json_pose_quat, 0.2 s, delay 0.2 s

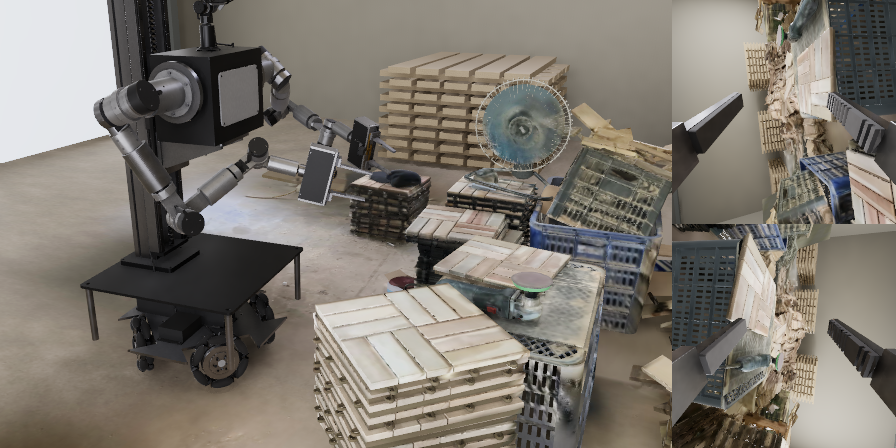R 511 77 616, 91 33 -25, 24 7 97, 70. L 509 345 621, 83 -50 -24, -20 13 -97, 69. Base. Camera 1061 -1623 1153, -33 88 -34, 94 35 0
{"right": {"position": [0.511, 0.077, 0.616], "rotation": [0.349, 0.457, 0.643, 0.506], "gripper": 0.070}, "left": {"position": [0.509, 0.345, 0.621], "rotation": [0.306, -0.388, 0.686, -0.535], "gripper": 0.069}, "base": [0.000, 0.000, 0.000]}

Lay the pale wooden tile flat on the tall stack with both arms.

{"right": {"rotation": [0.348, 0.458, 0.643, 0.505]}, "left": {"gripper": 0.066}, "base": [0.020, -0.002, 0.003]}
